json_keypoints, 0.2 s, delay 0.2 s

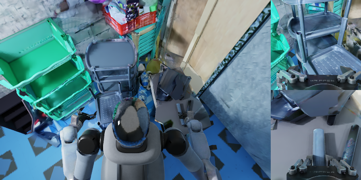R 344 -423 27, 63 7 -77, 11 -99 0, 33. L 299 333 221, 79 -21 -58, -28 -96 -4, 103. Camera -142 -14 1370, 47 0 -88, 1 -100 0
{"right": {"points": [268.5, -431.7, 119.2, 341.4, -397.3, 26.6, 347.1, -449.6, 26.5]}, "left": {"points": [204.5, 357.8, 290.6, 281.4, 273.5, 218.6, 316.5, 391.7, 223.5]}}

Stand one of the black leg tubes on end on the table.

{"right": {"points": [223.1, -435.9, 157.1, 299.5, -412.6, 65.8, 308.2, -447.2, 71.4]}}
